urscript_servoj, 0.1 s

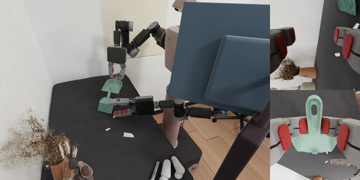R joints -38 92 -130 109 47 -134 19, 400 -265 133, 10 11 -99, -76 65 0, 23. L joints -60 -106 132 -91 131 19 -24, 509 46 117, 92 -37 -13, -19 -12 -97, 106. Camera 639 814 784, -28 -78 -56, -94 34 0
servoj([-0.6602, 1.6084, -2.2711, 1.9012, 0.8240, -2.3390, 0.3276]) # right
rq_move(200) # right
servoj([-1.0445, -1.8586, 2.3068, -1.5917, 2.2794, 0.3248, -0.4258]) # left
rq_move(0) # left

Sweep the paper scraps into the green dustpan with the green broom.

servoj([-0.5573, 1.6579, -2.2612, 1.7740, 0.8419, -2.3207, 0.3081]) # right
rq_move(201) # right
servoj([-0.9752, -1.8980, 2.3820, -1.6107, 2.1836, 0.2971, -0.5654]) # left
